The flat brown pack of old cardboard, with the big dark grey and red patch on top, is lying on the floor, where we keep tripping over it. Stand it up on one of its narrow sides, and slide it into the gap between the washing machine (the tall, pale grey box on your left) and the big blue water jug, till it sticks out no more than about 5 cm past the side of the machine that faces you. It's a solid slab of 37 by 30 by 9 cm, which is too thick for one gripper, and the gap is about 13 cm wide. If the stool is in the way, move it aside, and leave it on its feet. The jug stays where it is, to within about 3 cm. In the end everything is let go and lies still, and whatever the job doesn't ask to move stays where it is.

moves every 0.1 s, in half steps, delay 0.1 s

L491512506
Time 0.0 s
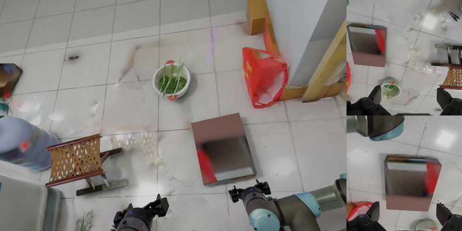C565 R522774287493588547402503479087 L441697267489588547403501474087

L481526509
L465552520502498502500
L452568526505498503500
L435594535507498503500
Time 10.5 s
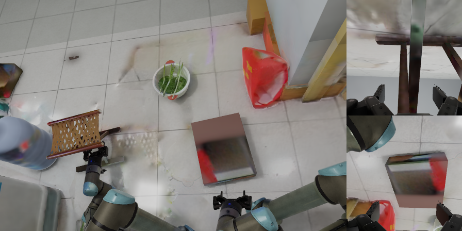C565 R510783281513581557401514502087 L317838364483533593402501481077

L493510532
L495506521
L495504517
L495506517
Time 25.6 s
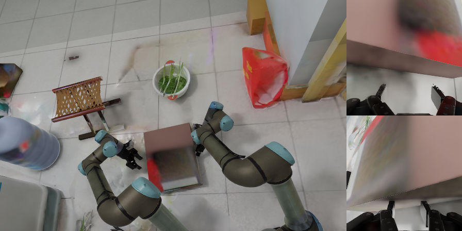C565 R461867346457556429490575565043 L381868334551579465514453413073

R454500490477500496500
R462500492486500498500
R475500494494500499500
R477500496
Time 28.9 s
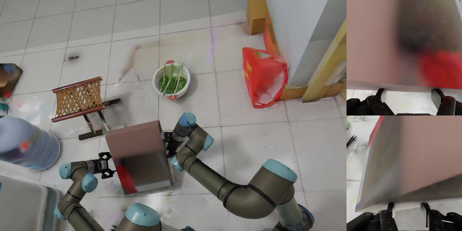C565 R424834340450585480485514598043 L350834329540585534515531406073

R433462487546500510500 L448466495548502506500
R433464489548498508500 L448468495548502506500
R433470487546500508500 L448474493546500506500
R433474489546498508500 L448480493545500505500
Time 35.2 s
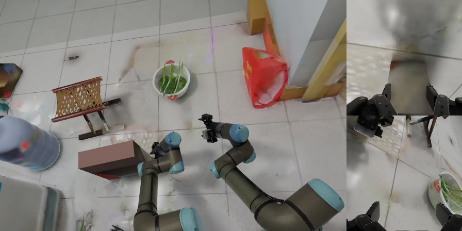C565 R475820371440569541487441580087 L399854337443582490517500401059

hold
L493502493
L484502487
L471500483500502500500
L465496488
L444498483500504500500
L427498478500504500500
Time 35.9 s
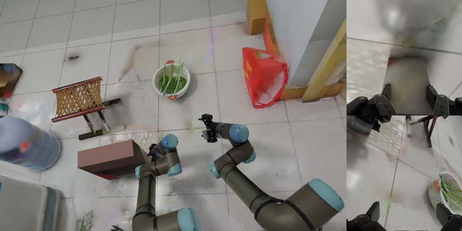C565 R475820371440569541487441580087 L393854335443582491515500401059

L397498467500506500500
L385498465500508500500
L372498461500508500500
L372496465500508500500
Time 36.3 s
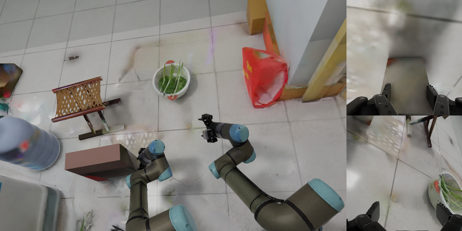C565 R475820371440569541487441580087 L373854329443582494511500401059

L370496465500506500500
L371498467500508500500
L372502473
L373502479
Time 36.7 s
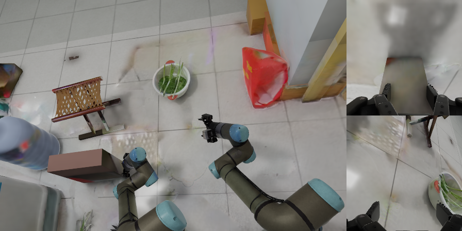C565 R475820371440569541487441580087 L349854323443582496506500400059

L384500487
L399498491
L428500496
L447500497
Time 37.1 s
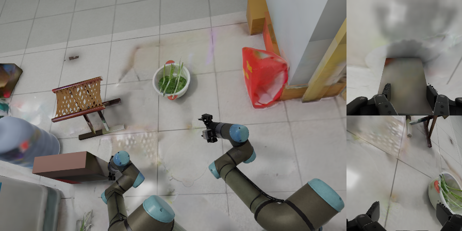C565 R475820371440569541487441580087 L330854322443582496506500400059

L473500498
L486498498
hold
hold
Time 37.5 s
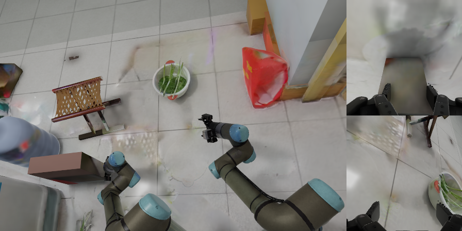C565 R475820371440569541487441580087 L328854321443582496506500400059

hold
hold
L488498500500502502491
L475498498500502500491
L449500496500500500491
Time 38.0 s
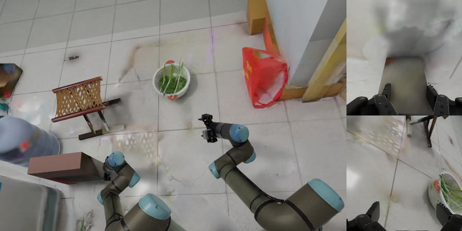C565 R475820371440569541487441580087 L324854321442582497505500400051

L434502495
L408502493
L393502494
L381502492
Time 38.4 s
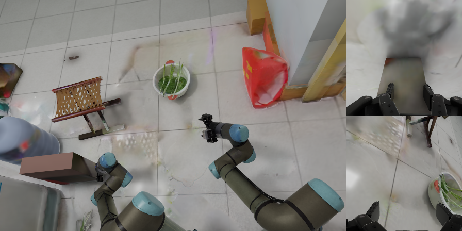C565 R475820371440569541487441580087 L310854321442582497506500400050

L383502491
L381502492
L381502494
L381504494
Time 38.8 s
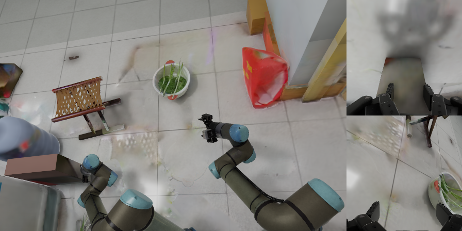C565 R475820371440569541487441580087 L288853320442582497506500400050

L383504491
L383504491
L383502491
L391502492
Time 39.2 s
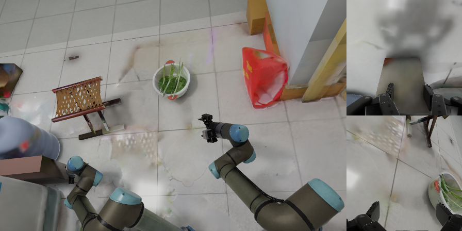C565 R475820371440569541487441580087 L266853318442582497506500400050

L403504492
L424504495
L437504497
L457504497
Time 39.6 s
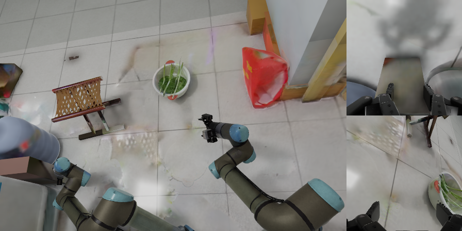C565 R475820371440569541487441580087 L250853318442582497506500400050

L467504497
L486504498
L494502499
hold
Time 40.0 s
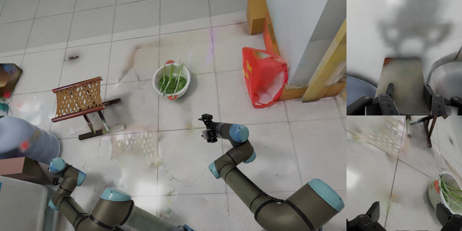C565 R475820371440569541487441580087 L246854317442582497506500400050

hold
hold
hold
hold
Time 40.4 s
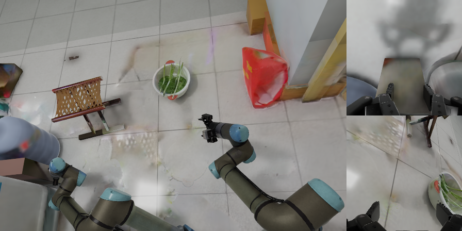C565 R475820371440569541487441580087 L246854317443582496506500400050

L510498500
L520494501
L539486502502502500508
L549478504502502502508
L572470506500500502527
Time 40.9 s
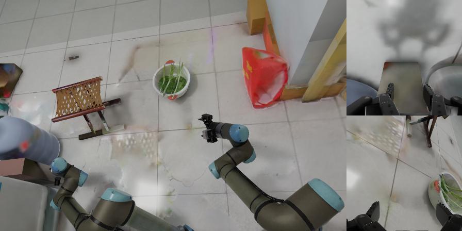C565 R475820371440569541487441580087 L252853317443582497505500400057

L585464508500500502519
L582464506500500500529
L566470505500500500517
L545480505500500500511
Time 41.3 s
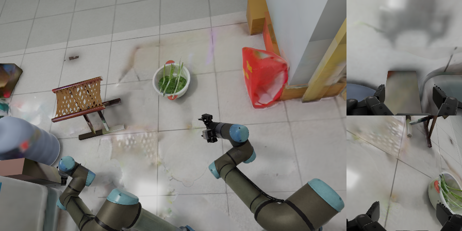C565 R475820371440569541487441580087 L266847318443582497505500400086

L533486503
L516490501
L508494501
L502496500
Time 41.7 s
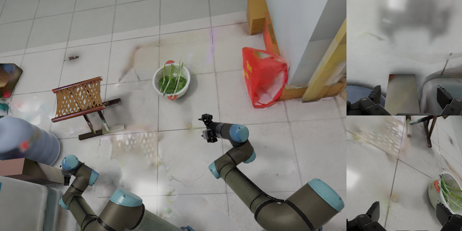C565 R475820371440569541487441580087 L270846318443582497505500400088

hold
L500496502
hold
hold
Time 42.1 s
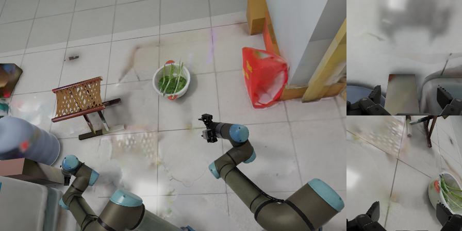C565 R475820371440569541487441580087 L270846318443582497505500400088

hold
hold
hold
hold
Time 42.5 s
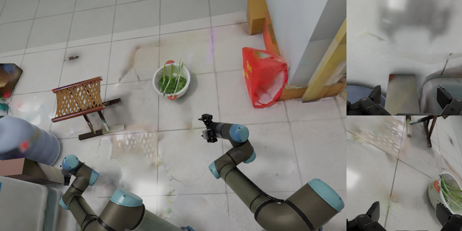C565 R475820371440569541487441580087 L270845318443582497505500400088

hold
hold
hold
hold
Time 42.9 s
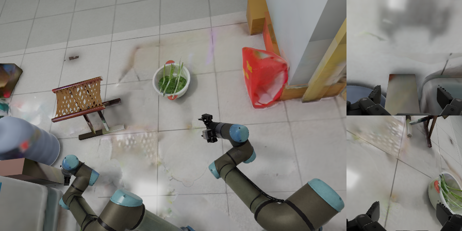C565 R475820371440569541487441580087 L270845318443582497505500400088

done
